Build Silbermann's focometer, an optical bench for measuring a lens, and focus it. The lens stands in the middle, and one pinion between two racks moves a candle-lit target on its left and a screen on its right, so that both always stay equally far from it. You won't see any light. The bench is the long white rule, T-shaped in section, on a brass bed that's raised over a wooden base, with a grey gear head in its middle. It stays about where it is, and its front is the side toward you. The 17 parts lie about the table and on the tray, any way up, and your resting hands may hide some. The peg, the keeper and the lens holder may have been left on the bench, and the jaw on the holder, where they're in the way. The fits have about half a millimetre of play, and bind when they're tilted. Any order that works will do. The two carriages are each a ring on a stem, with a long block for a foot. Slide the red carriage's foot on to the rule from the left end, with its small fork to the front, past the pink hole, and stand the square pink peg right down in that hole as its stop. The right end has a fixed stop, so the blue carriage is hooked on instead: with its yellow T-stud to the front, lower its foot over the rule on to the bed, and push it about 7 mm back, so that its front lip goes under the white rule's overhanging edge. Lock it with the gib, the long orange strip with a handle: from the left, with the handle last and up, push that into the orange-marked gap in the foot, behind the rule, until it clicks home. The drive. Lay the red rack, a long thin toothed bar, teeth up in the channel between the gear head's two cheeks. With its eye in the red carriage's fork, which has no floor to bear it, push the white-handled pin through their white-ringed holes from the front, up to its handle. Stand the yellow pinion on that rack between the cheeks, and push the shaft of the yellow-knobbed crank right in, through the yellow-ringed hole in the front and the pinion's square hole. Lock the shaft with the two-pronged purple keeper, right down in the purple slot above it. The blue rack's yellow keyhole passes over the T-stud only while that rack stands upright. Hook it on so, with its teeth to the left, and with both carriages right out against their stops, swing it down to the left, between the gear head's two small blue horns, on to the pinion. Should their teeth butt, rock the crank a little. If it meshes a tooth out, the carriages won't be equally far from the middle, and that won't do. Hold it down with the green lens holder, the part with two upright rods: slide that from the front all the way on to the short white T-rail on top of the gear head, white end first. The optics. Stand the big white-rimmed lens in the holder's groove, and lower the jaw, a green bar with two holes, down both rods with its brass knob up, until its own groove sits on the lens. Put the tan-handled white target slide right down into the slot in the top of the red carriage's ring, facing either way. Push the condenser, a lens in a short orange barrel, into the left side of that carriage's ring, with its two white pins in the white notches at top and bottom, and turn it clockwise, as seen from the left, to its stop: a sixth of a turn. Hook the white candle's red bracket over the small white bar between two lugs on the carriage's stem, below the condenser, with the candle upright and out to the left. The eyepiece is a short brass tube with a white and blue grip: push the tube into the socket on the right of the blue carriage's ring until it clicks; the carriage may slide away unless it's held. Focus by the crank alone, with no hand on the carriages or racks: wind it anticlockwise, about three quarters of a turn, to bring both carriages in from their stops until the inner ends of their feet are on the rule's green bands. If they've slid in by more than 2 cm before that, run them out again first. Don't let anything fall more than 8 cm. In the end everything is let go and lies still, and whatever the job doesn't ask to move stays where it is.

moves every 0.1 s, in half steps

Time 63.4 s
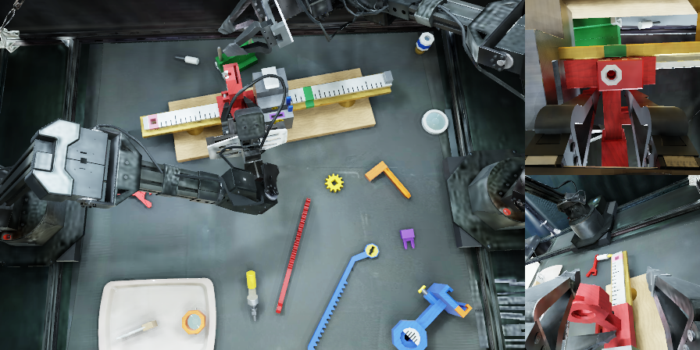C575 R477665357409527468483547587066 L483694344475521595403494476025

L512490501498502494500
L512490501498502494500
L512490501498504494500
L512490501498504494500
L512490501498502494500
L512488501498502494500
L512488501498502494500
L512488501498502494500
L512488501498502494500
L512488501498502494500
L512488501498502494500
L512488501498502494500
L510488501498502494500
L512488501498502494500
L512488501498502494500
L512486501500502494500
L510488501500502494500
L510488501500502494500
L510488501
L510488501
L510488501
L510488501
L510488501
L508488500
L508488500
L513476483500504494500
L518462463501504490500
